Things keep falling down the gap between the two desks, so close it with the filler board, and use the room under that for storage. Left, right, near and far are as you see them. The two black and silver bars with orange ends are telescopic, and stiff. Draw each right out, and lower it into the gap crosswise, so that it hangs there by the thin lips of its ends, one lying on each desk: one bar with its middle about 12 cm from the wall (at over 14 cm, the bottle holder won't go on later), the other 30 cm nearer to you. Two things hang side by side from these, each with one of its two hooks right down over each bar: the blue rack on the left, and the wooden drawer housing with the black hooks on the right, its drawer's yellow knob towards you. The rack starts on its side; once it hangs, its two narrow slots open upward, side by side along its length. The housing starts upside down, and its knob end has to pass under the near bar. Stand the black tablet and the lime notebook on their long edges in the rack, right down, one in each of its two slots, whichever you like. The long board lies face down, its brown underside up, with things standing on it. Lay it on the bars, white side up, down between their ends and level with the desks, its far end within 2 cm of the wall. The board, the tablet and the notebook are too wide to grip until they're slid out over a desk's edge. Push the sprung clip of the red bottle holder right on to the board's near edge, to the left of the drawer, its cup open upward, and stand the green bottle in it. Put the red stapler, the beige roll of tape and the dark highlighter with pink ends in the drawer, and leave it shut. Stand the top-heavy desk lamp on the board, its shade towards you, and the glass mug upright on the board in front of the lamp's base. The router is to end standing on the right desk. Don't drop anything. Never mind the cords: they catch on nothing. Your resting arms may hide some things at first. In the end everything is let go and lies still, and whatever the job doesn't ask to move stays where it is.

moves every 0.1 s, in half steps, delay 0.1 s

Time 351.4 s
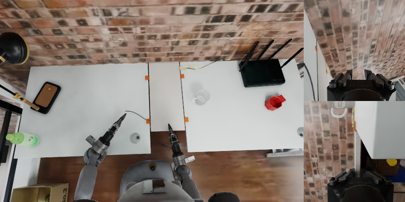C572 R530788310474499597498600500017e564735166 L466750316561474575502406466031e416735177

hold
hold
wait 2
R504502480
R509502461
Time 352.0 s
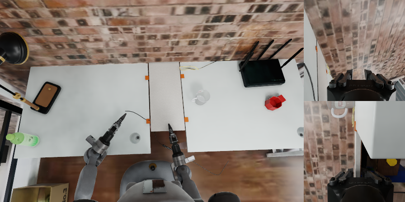C572 R530788309474499597498600500021e564734166 L466750316561474575502406466031e416735177

R513502457
R508500477
R507498483
R507496481
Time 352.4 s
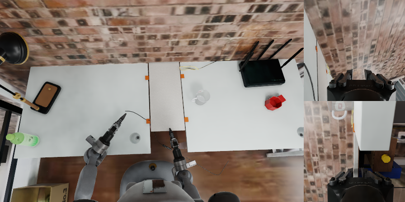C572 R531789303474500597498600500021e565732162 L466750316561474575502406466031e416735177

R508498479
R507498483
R505498486
R505498486
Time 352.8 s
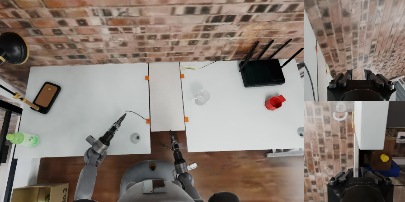C572 R532789299474499597498600500021e566730160 L466750316561474575502406466031e416735177

R507498485
R505498488
R503498492
R502496498
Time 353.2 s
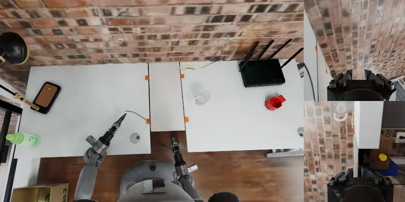C572 R533789297474500597498600500021e566729158 L466750316561474575502406466031e416735177

hold
hold
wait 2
R510462523493500511500
R520424549484502523500
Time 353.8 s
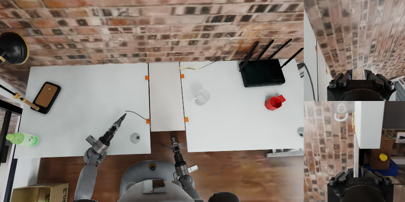C572 R533788297474501597496600498021e567728157 L466750316561474575502406466031e416735177

R523392562486502527500
R523382564488502527500
R531358586494504527500e529504510
R531390584505506516500e532520527
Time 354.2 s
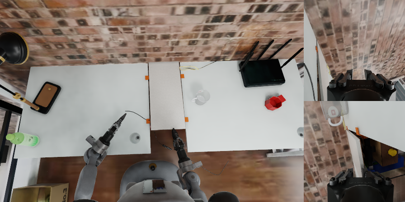C572 R535776301472514595477595480022e569722151 L466750316561474575502406466031e416735177

R533394606503506514500
R542394625492508523500
R544404623501508516500e524560568
R548410641499508516500e532582596
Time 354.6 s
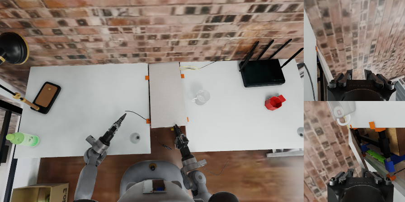C572 R536759303471515595464590475022e573719149 L466750316561474575502406466031e416735177

R536448627497504510500
R513420557499500514500
R516426547484500523500
R515426539495502514500e521522540
